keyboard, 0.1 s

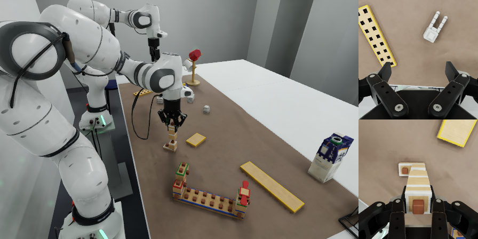R -33 518 748, -1 100 0, 93 1 -38, 32. L -167 370 1326, 0 100 0, 39 0 -92, 88. Camera 647, 0 53 85, 100 0 0

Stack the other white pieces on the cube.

R> x32
